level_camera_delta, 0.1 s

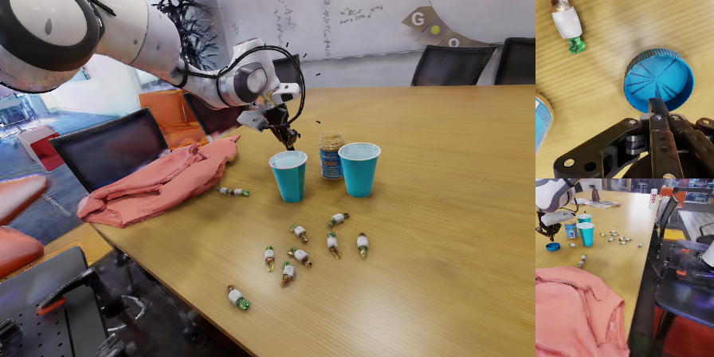R 15 359 780, 22 97 10, -50 3 87, 0. Camera 415, -9 50 86, 99 17 0

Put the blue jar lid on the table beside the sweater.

R502500499502505503500
